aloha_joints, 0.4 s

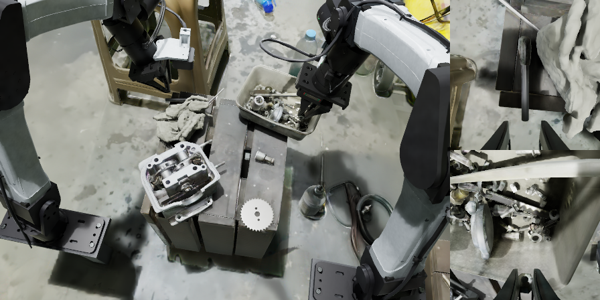R joints 20 110 86 -68 -15 28, 314 -147 86, -12 24 -96, -16 -96 -22, 12. L joints -15 110 80 -56 20 64, 343 161 63, -2 -34 -94, -98 -16 8, 23. Camera -106 -61 701, 44 9 -90, 19 -98 0
[-0.259, 1.915, 1.403, -0.983, 0.342, 1.123, 0.24, 0.353, 1.911, 1.510, -1.195, -0.270, 0.495, 0.12]

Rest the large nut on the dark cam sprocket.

[-0.259, 1.915, 1.403, -0.983, 0.342, 1.123, 0.24, 0.351, 1.918, 1.516, -1.179, -0.255, 0.490, 0.00]
